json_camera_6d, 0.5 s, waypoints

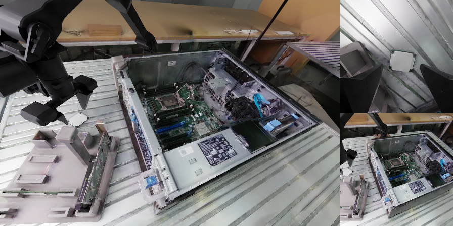R -300 4 426, -15 67 72, 33 -65 68, 67. Camera 398, 14 -64 -75
{"arm": {"position": [-0.300, 0.004, 0.426], "rotation": [-0.931, -0.343, 0.127, 0.334, -0.654, 0.678], "gripper": 0.067}}

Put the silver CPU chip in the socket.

{"arm": {"position": [-0.299, 0.001, 0.427], "rotation": [-0.864, -0.447, 0.230, 0.485, -0.619, 0.618], "gripper": 0.070}}
